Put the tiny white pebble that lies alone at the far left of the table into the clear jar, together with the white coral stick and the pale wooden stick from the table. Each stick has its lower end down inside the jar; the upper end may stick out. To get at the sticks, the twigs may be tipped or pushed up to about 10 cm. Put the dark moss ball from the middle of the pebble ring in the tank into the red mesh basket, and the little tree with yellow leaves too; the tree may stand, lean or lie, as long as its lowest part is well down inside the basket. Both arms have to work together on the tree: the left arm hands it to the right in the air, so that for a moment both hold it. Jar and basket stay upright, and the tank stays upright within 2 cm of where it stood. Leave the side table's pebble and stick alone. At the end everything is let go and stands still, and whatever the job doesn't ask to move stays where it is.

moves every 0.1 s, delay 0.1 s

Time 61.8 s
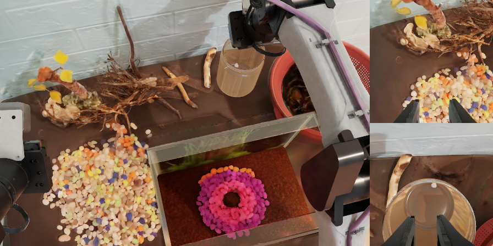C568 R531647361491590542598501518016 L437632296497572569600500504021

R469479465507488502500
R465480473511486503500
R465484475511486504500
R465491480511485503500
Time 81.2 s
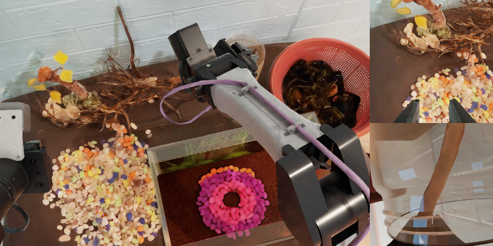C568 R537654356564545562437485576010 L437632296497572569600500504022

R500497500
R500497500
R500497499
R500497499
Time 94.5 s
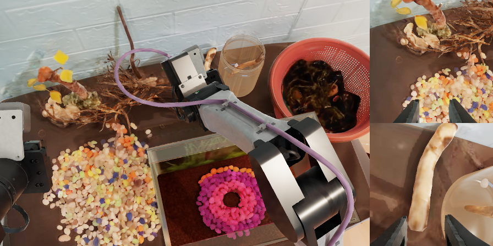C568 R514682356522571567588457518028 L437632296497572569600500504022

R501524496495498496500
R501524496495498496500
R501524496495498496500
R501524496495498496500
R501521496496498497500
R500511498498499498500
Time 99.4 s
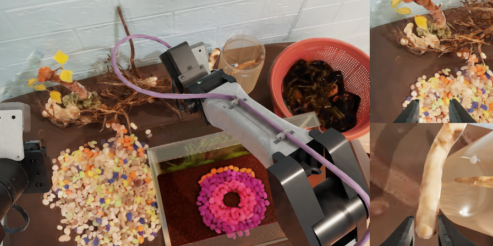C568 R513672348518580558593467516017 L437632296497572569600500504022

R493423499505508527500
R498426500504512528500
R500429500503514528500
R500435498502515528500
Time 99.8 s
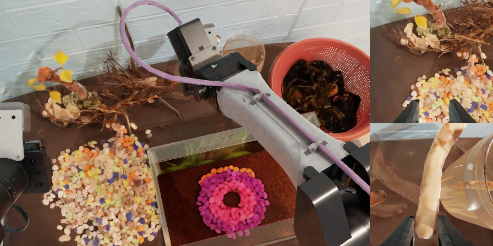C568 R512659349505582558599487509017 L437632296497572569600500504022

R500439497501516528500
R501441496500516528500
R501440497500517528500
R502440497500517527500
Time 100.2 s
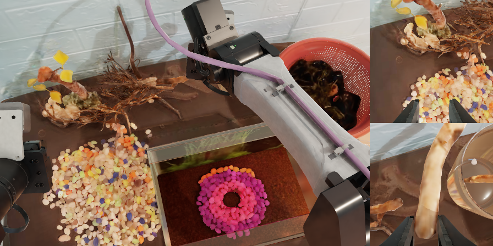C568 R512650349495584554599510493017 L437632296497572569600500504022

R502439496501518527500
R502439495501518527500
R502439495501518527500
R503438496501518527500
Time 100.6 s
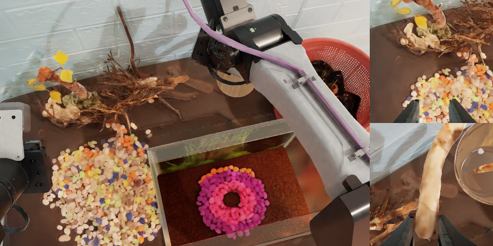C568 R513643350486584552592531476017 L437632296497572569600500504022

R503438496501518527500
R504438495501518527500
R503438494501517527500
R503437494501517527500
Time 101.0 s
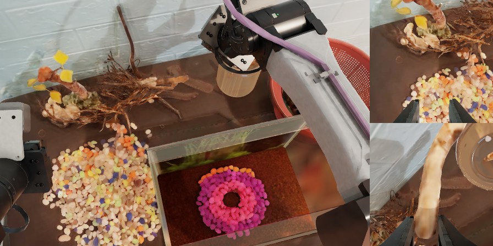C568 R514635351477583552577548458017 L437632296497572569600500504022

R503436494502517527500
R503436494502518527500
R503436493502518527500
R503436494502517527500
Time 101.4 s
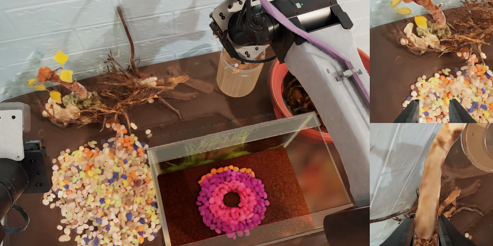C568 R516628351468579553556560443017 L437632296497572569600500504022

R503436494502517526500
R504437494501517526500
R505439493500517526500
R507443493499517526500
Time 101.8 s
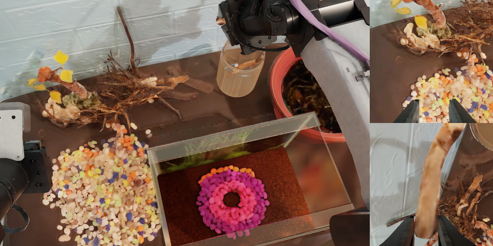C568 R516620352461574555531567432017 L437632296497572569600500504022

R508446493498517525500
R509455496495516524500
R510463497493515523500
R509474498492512519500
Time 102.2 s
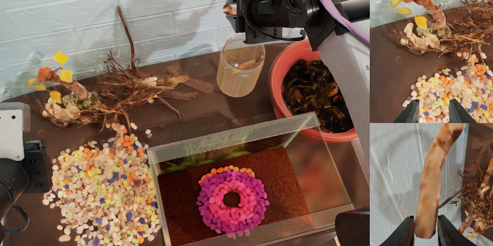C568 R519614353456570557505565424017 L437632296497572569600500504022

R508488499491509515500
R506496500490506512500
R505501501490505511500
R505499500491504510500
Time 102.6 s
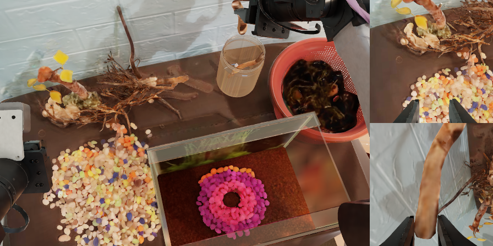C568 R523615354452570553488555417017 L437632296497572569600500504022

R505496499493504508500
R503492498495503507500
R501487497498502506500
R501487497499501505500
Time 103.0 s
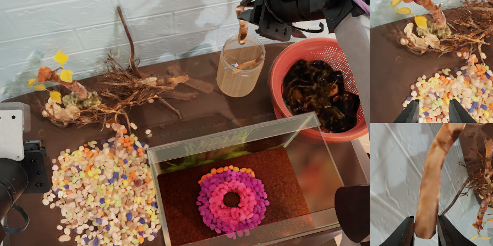C568 R525620356450572548481545413017 L437632296497572569600500504022

R502488497499501505500
R502489499499502505500
R503491499498502504500
R502490499498502504500
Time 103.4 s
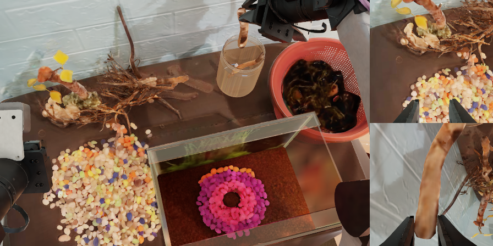C568 R526622356448572545479541411017 L437632296497572569600500504022

R500487498500501503500
R500485496501501503500
R499483496503500502500
R499483496503500502500
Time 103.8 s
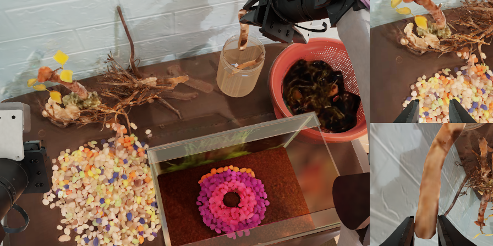C568 R526623356447573544477537410017 L437632296497572569600500504022

R500483496503500502500
R500483496503500502500
R500483497503500502500
R500483497503501501500
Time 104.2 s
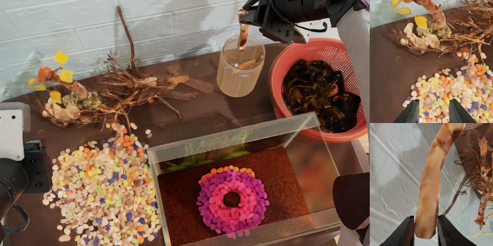C568 R526623356447573543477537410017 L437632296497572569600500504022

R499483497503500501500
R499483497504500501500
R499484497504500501500
R499484497503500501500
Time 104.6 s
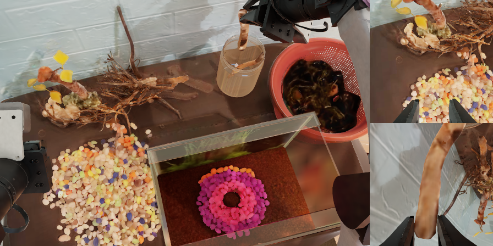C568 R526623356447573543477537410017 L437632296497572569600500504022

R499484497503500501500
R499484497503500501500
R499485497504500501500
R499484497504500501500
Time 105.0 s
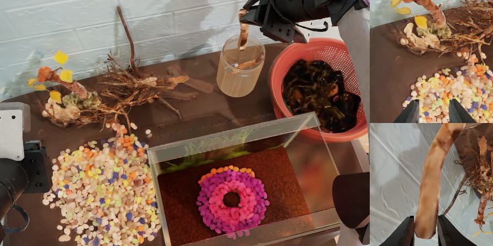C568 R526623356447573543477537410017 L437632296497572569600500504022

R499485497504501501500
R499485497504500501500
R499485497504500501500
R499484497504500501500
R499484497504500501500
R499484497504500501500
R499484497504500501500
R499484497504500501500
R499484497504500501500
R501497500504501501500
R502510503505501501500
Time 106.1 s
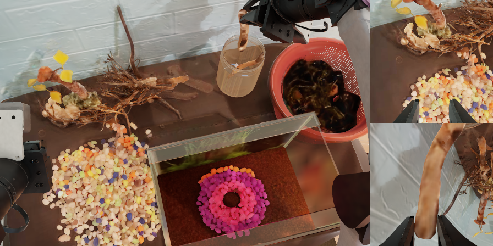C568 R526623356447573543477537410017 L437632296497572569600500504022

R504523505505501500500
R504527511506500500500
R506526515508501500500
R506524516509501500500
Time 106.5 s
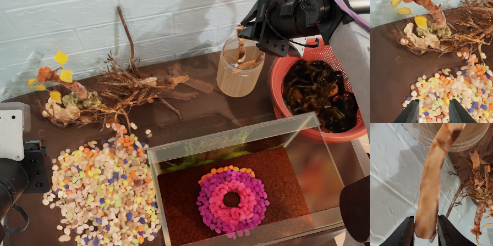C568 R527634356447574542476535409017 L437632296497572569600500504022

R506523515510500500500
R505519515510500499500
R504507513510500499500
R504505512509500499500
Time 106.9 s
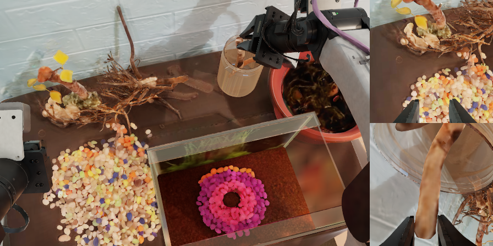C568 R528646358447573544476536410017 L437632296497572569600500504022

R505507511508500499500
R506512509507501498500
R505510507505501498500
R504508507505501498500
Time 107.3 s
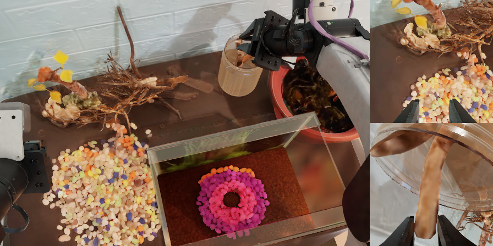C568 R529650360447571547475540412017 L437632296497572569600500504022

R504506507505502498500
R504509505503503497500
R504509504502503497500
R504508504502503498500
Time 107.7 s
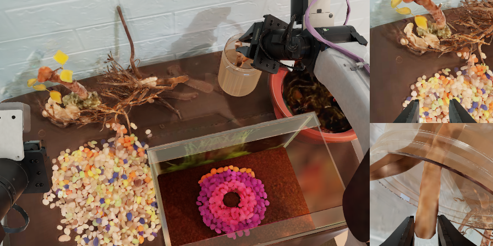C568 R529652361448570549475542413017 L437632296497572569600500504022

R504509504502502498500
R504511502501502498500
R503507503
R503506503
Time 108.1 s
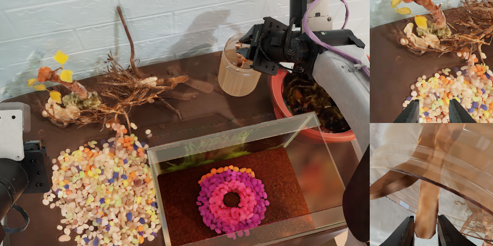C568 R529654361448570550474543413017 L437632296497572569600500504022

R503505503
R503505502
R503505502
R503505501
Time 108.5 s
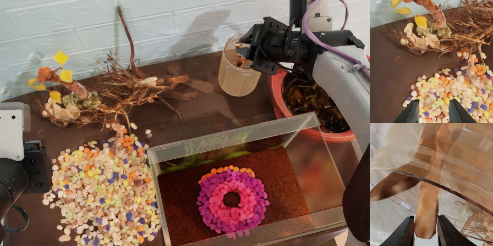C568 R529654361448569550474543414017 L437632296497572569600500504022

R503505501
R503505501
R503505501
R503506502
R502505501
R502503501
R501503501
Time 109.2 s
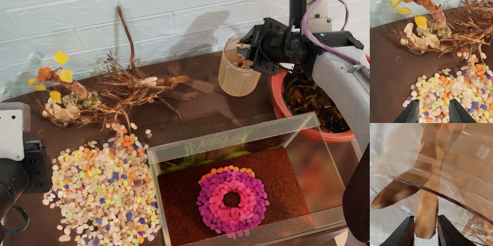C568 R530655361449570551474543414017 L437632296497572569600500504022

R501502501
R501502501
R502502501
R501502501
R501502501
R501502501
R502502501
R501502501
R501502501
hold
R501502500
hold
R500502500500500500514
R500502500500500500511
R500502500500500500506
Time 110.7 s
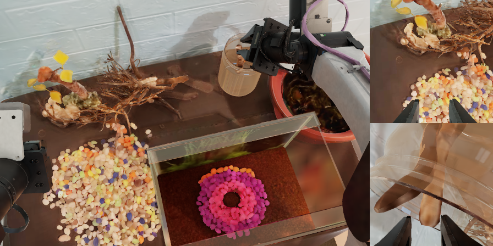C568 R530655361450570551474544414025 L437632296497572569600500504022

R500502500
R500502499
R500502499
R500502499
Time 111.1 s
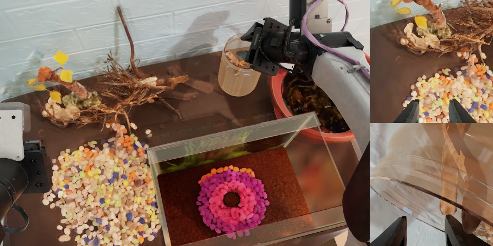C568 R530655362450570551474544414029 L437632296497572569600500504022

R500502499
R500502499
R501502499
R500502499
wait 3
R501492500 L496501508500506504534
R501482500 L492502517501513508534
R500468500 L489503525502519511518
R499455501 L488499529504522513500
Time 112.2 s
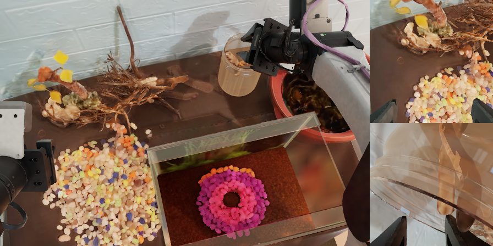C568 R530654361450570550474543414029 L436634298498573568600503499055

R499452497505496497500 L490495531505525513500
R499456491509491495500 L492493531506526514500
R499466486512487492500 L492494532506527514500
R498469486517484491500 L493496530505527514500
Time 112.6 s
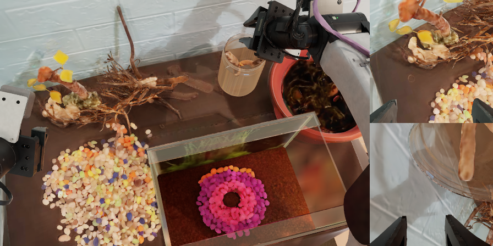C568 R530643362450569552477548415029 L431635306504572569597515479055

R497471487520481490500 L492496530505527514500
R496475487521480490500 L492497529505527514500
R495475490522479490500 L493499527504527513500
R494475490523479490500 L494501526503527513500
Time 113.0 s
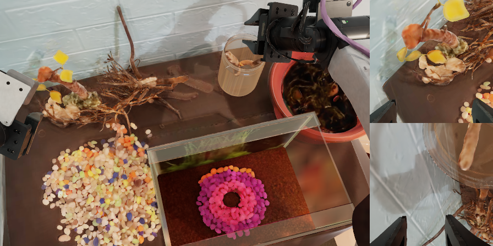C568 R530638358448567554495560420029 L427635316511570570586529458055

R493473490524478491500 L495504524502527513500
R492473490524478491500 L496506522502527512500
R491473489524478491500 L497509521501527512500
R490475489525478491500 L497511520501527511500
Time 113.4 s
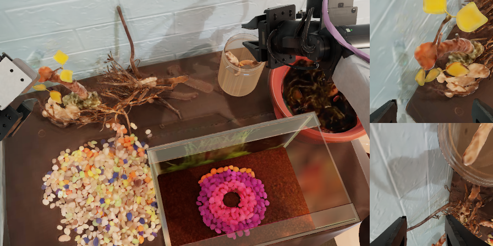C568 R529635355445563555515572432029 L424635325517570569569542441055

R490477488524479491500 L499513518500526511500
R490478489522481492500 L501514514500524509500
R491479491520483493500 L503514510499521507500
R493481494515487496500 L505511503499515503500
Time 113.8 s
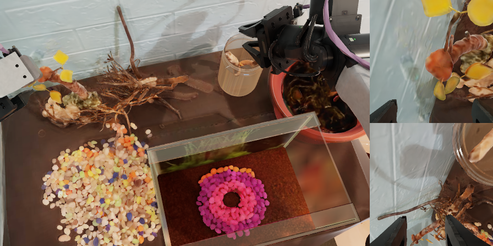C568 R527633352441559555532579449029 L422638332523571566549551429055

R493482494513489497500 L505510502499512502500
R493483494512490497500 L505509501499510501500
R492484492512490497500 L504510504499510501500
R492483492512490498500 L503511505498510501500
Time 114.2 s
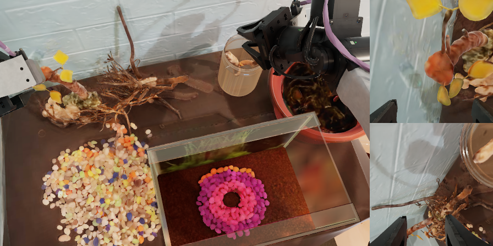C568 R527633351440558555540581458029 L422640334526572564538554425055

R491483492512490498500 L504512505498510500500
R490483492512490498500 L504512504498510500500
R491483494511492499500 L505510501498508499500
R492483495509493500500 L505508499498506498500
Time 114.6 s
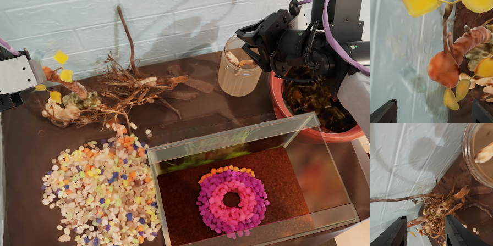C568 R526632350438557555545582465029 L421642337528573563530555422055

R492484496507494500500 L506506498498504497500
R492484496506495501500 L505505498498503496500
R492484496506495501500 L505505498498502496500
R492484496506495501500 L505505498498502496500
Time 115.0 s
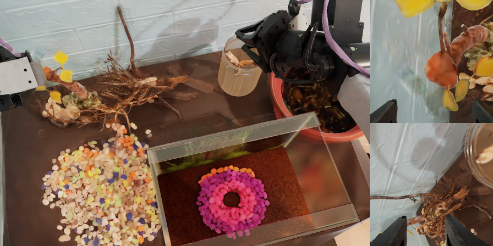C568 R526632350438556555546583467029 L421642337528573562527556421055

R493484496506496501500 L505505498498502496500
R493484496506496501500 L505505498498502496500
R493484496506496501500 L505505498498502496500
R493485496505496501500 L505505498498502496500
R493485496505496501500 L505505498498502496500
R493485496505496501500 L504505499499502497500
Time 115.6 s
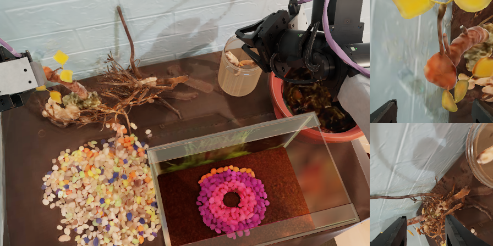C568 R526632350438556555546583468029 L422642337529573561527555421055

R493485496505496501500 L502504499
R493485496505496501500 L501502500
R493486497505496501500
R495489498504497501500
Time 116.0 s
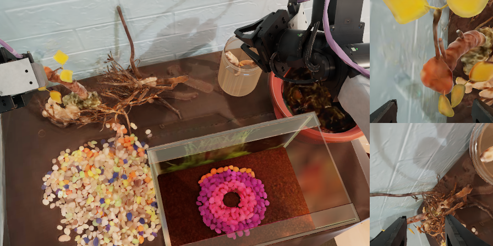C568 R525630349437555555546583470029 L423643336531573560527554420055

R497494500 L500502499
R499497501 L500502499
R499498501 L499502499
R500498501 L499502499
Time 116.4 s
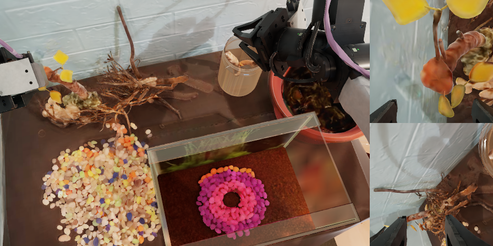C568 R524629349435553555546584473029 L423643336532573560527554420055

R500498501 L499502499
R500498501 L500502499
R500498501 L500502500
R500498501 L500502500
R500498501 L500502500
R500498501 L501508505501501499500
L502514511502503499500
L503518516503504499500
L504518517503504499500
L504509515504503500500
L506501514505503501500
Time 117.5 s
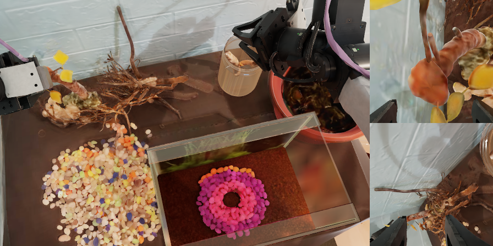C568 R524629349435553555546584473029 L423650339535573559527552419055

L506497513505502501500
L506498513505502501500
L506499511503502501500
L508501511503502501500
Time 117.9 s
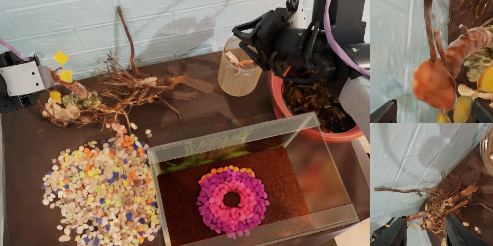C568 R524629349435553555546584473029 L422651341535572560526554420055

L509501511
L510502511
L509503510
L508502508
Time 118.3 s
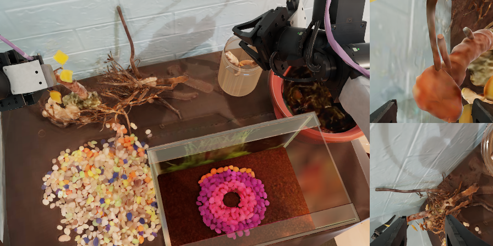C568 R524628349435553555546585473029 L423653343536571561525555421055

L506499507
L505497506
L506497505
L506497505
L505497505
L506498505
L506498505
L506498505
L506498505
L506498505
L505498504
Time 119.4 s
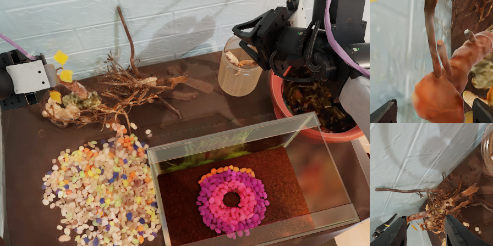C568 R524628349435553555546585473028 L424653344536571561524556421055

L503498503
L502498503
L503498503
L503498503
L502498503
L502498503
L502498503
L503498503
L503498503
L502499503
L502499503
L502499502
L502499502
L501499502500499500466
L502499502500499500466
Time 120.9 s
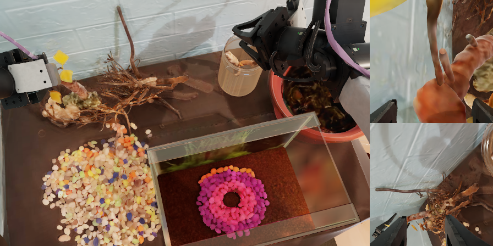C568 R524628349435553555546585473028 L425653344536570561524556421048

L502499502500499500482
L502499502500499500491
L502499502500499500491
L502499502500499500491
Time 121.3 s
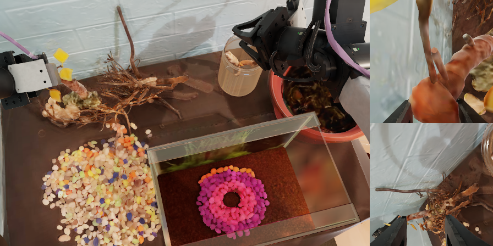C568 R524628349435553555546585473028 L425653344536570561524556421031

L502499502
L502499502
L502499501
L501499501
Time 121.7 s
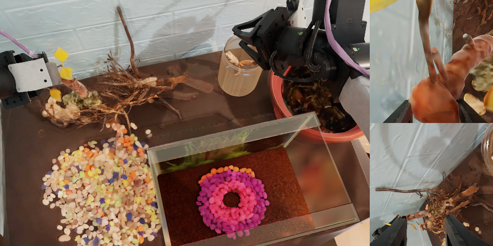C568 R524628349435553555546585473028 L425653345535571561525556421031

hold
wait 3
R496501495505495497538 L500492500502500501490
R493500490511490494538 L500485499503500501490
R490501486514486492521 L501470499504500502490
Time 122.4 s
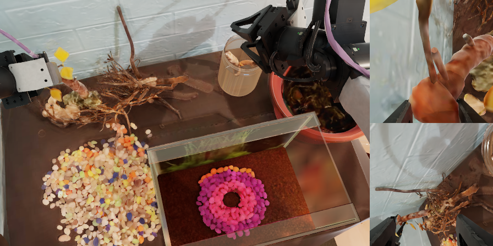C568 R524628349435552555548585476055 L425653345535571561525556421031

R487503482515485491500 L502456498505501502490
R488504484513487493500 L502451498506501502490
R487505482514486492500 L501445497507500502490
R487506482515484491500 L501445494506500501490
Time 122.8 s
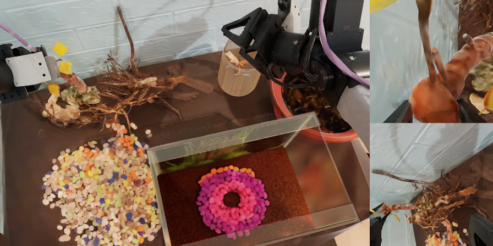C568 R521628346432550554556582494066 L425648345535570562524557422031

R486506479517483490500 L502440491505500500490
R485506478518482490500 L504434491506500500490
R485507478518481490500 L514439487507498499490
R484506479519481490500 L525448482507497497490
